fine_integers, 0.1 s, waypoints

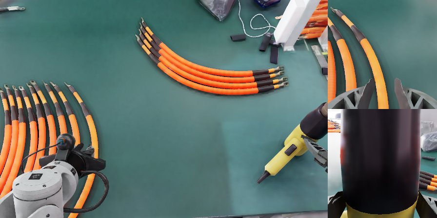R 417 -381 122, 78 60 -17, 61 -79 0, 65. L 405 219 115, 70 -8 -71, -11 -99 0, 26. Camera 106 30 804, 50 -3 -86, -6 -100 0
41738,-38090,12202,-20162,-6915,-16935,6521,40531,21893,11522,28576,-1523,11838,2604

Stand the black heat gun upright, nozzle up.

41714,-38023,11479,-20179,-6935,-16908,2411,40573,21872,11488,28585,-1544,11821,2657
